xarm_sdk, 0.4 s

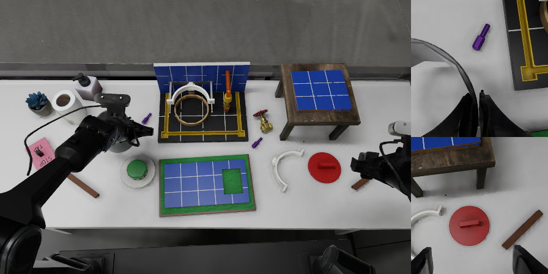R 204 -359 281, 59 -10 -80, -17 -99 0, 57. L 364 209 132, 49 -3 -87, -10 -100 -2, 7. Camera 3 5 849, 42 -1 -91, -2 -100 0
right.set_servo_cartesian([203.9, -358.6, 281.1, 179.8, -36.6, -9.7])
right.set_gripper_position(502)
left.set_servo_cartesian([364.0, 208.6, 132.5, -178.9, -29.2, -6.1])
left.set_gripper_position(57)

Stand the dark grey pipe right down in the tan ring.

right.set_servo_cartesian([204.0, -358.9, 281.1, 179.7, -36.6, -9.7])
right.set_gripper_position(505)
left.set_servo_cartesian([341.0, 132.5, 157.6, -176.8, -27.7, -18.6])
left.set_gripper_position(0)
